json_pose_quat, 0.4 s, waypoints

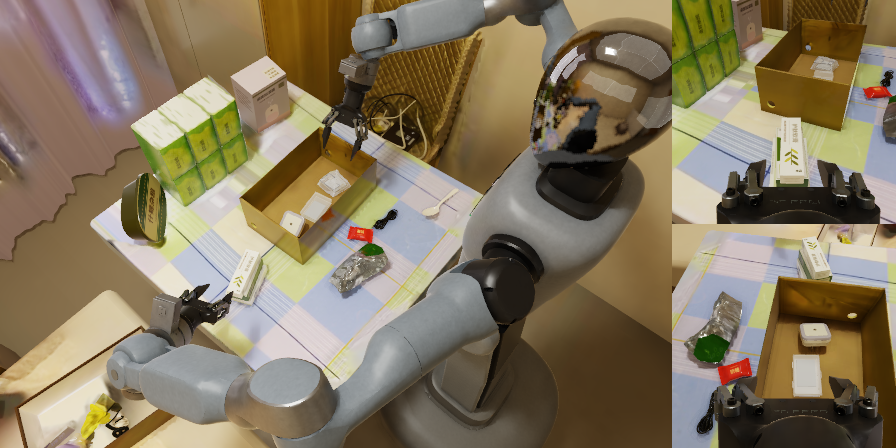R 510 -17 214, -11 52 -85, 98 18 -1, 79. L 474 436 165, 31 -71 -63, -92 -40 0, 58. Camera -27 612 1170, 35 -41 -84, -76 -66 0
{"right": {"position": [0.510, -0.017, 0.214], "rotation": [0.217, -0.616, -0.737, -0.173], "gripper": 0.079}, "left": {"position": [0.474, 0.436, 0.165], "rotation": [0.235, 0.755, -0.495, 0.360], "gripper": 0.058}}

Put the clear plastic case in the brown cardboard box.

{"done": true}
